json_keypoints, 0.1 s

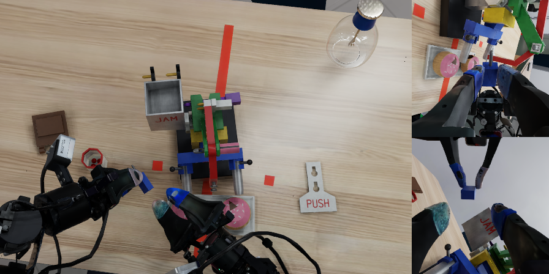R 201 60 157, 51 81 30, 25 -47 85, 42. L 224 106 172, 54 -63 -55, 23 -52 83, 15. Camera 60 -25 895, 32 4 -95, 12 -99 0
{"right": {"points": [139.2, -36.9, 121.6, 193.2, 74.2, 130.8, 208.4, 45.3, 183.3]}, "left": {"points": [158.6, 182.0, 237.9, 227.9, 96.8, 186.7, 219.8, 115.0, 157.5]}}

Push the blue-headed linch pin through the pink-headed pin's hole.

{"right": {"points": [141.7, -29.9, 124.1, 195.0, 81.5, 133.8, 210.5, 52.4, 186.1]}, "left": {"points": [153.4, 179.4, 239.1, 224.1, 99.1, 183.9, 219.2, 108.7, 167.1]}}
